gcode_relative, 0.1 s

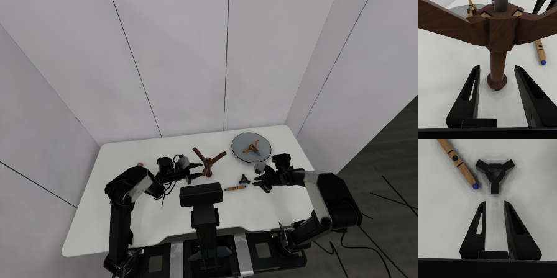R 254 -252 43, 37 53 -76, 82 -57 1, 25. L 332 2 77, 22 -96 -19, -97 -22 -1, 46. Camera -122 -13 809, 66 -4 -75, -10 -99 -3

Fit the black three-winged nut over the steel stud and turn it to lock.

T1 G91 G1 X0.0 Y0.0 Z0.0 A0.0 B0.0 C0.0 S24.7
T2 G91 G1 X0.3 Y-0.1 Z0.3 A0.0 B0.0 C0.0 S46.3
